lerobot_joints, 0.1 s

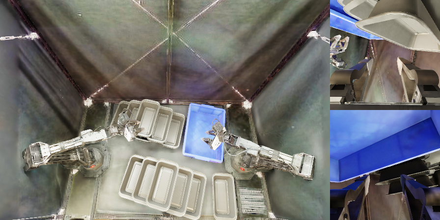R joints -29 -46 67 -1 17 15, 132 -227 150, 38 68 -63, -78 60 17, 48. L joints 28 -37 57 9 3 -21, 164 161 219, 44 -80 -41, 82 54 -19, 43. Camera -237 15 1239, 44 0 -90, 2 -100 1
{"right_j1.pos": -29.1, "right_j2.pos": -45.6, "right_j3.pos": 66.7, "right_j4.pos": -1.2, "right_j5.pos": 17.4, "right_j6.pos": 14.6, "right_grip.pos": 84, "left_j1.pos": 27.5, "left_j2.pos": -36.5, "left_j3.pos": 57.1, "left_j4.pos": 8.9, "left_j5.pos": 2.6, "left_j6.pos": -21.1, "left_grip.pos": 75}

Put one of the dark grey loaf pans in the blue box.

{"right_j1.pos": -46.3, "right_j2.pos": -44.0, "right_j3.pos": 58.7, "right_j4.pos": 5.3, "right_j5.pos": 33.2, "right_j6.pos": 10.2, "right_grip.pos": 84, "left_j1.pos": 39.0, "left_j2.pos": -36.5, "left_j3.pos": 48.8, "left_j4.pos": -10.9, "left_j5.pos": 19.9, "left_j6.pos": -12.1, "left_grip.pos": 72}
